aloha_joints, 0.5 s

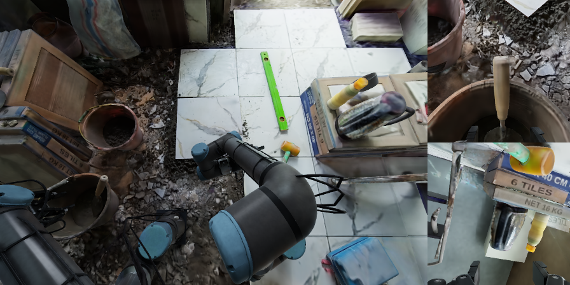R joints 120 -62 113 -17 197 -163, 341 -202 193, 27 -95 17, 93 21 -29, 62. L joints 151 -102 113 -95 -110 -74, 144 604 250, 25 -25 -94, -70 -72 0, 60. Camera 190 24 884, 28 1 -96, 0 -100 -1
[2.639, -1.785, 1.964, -1.654, -1.921, -1.288, 0.69, 2.094, -1.076, 1.977, -0.299, 3.444, -2.851, 0.71]

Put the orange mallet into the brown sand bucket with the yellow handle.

[2.639, -1.785, 1.964, -1.654, -1.921, -1.288, 0.69, 1.725, -0.901, 1.696, -0.502, 4.050, -2.125, 0.71]
